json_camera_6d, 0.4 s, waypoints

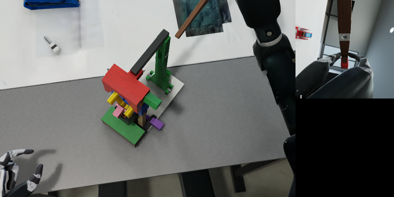R 174 -277 867, -36 -89 27, -24 -19 -95, 15, tips 19 95 171, 20 132 188, 2 93 123, -16 98 125, -34 101 121. L -237 129 859, 82 -52 23, -44 -84 -32, 29, tips 11 91 169, 14 141 181, 20 94 118, 37 92 111, 53 94 119. Camera 1018, 0 -27 -96
{"right": {"position": [0.174, -0.277, 0.867], "rotation": [-0.903, 0.407, 0.141, -0.236, -0.195, -0.952], "gripper": 0.015, "thumb": [0.019, 0.095, 0.171], "index": [0.020, 0.132, 0.188], "middle": [0.002, 0.093, 0.123], "ring": [-0.016, 0.098, 0.125], "little": [-0.034, 0.101, 0.121]}, "left": {"position": [-0.237, 0.129, 0.859], "rotation": [-0.356, -0.159, 0.921, -0.443, -0.839, -0.316], "gripper": 0.029, "thumb": [0.011, 0.091, 0.169], "index": [0.014, 0.141, 0.181], "middle": [0.020, 0.094, 0.118], "ring": [0.037, 0.092, 0.111], "little": [0.053, 0.094, 0.119]}}

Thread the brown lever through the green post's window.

{"right": {"position": [0.157, -0.267, 0.865], "rotation": [-0.909, 0.409, 0.072, -0.145, -0.150, -0.978], "gripper": 0.000, "thumb": [0.019, 0.095, 0.171], "index": [0.020, 0.131, 0.188], "middle": [0.002, 0.093, 0.123], "ring": [-0.016, 0.098, 0.125], "little": [-0.034, 0.101, 0.121]}, "left": {"position": [-0.237, 0.129, 0.859], "rotation": [-0.354, -0.156, 0.922, -0.437, -0.844, -0.310], "gripper": 0.034, "thumb": [0.011, 0.092, 0.169], "index": [0.014, 0.140, 0.181], "middle": [0.020, 0.094, 0.118], "ring": [0.037, 0.092, 0.111], "little": [0.053, 0.094, 0.119]}}
